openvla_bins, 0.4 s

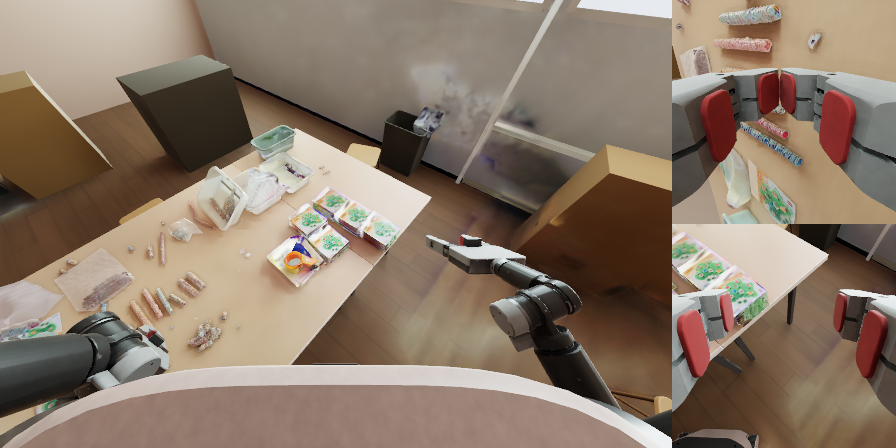R 395 58 819, -2 -17 98, 100 0 2, 105. L -705 422 879, -55 8 83, 54 80 28, 12. Base. Camera 1007, 0 -61 -79

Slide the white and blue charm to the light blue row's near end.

128 128 128 128 128 128 253 131 126 133 129 128 127 29 128 128 128
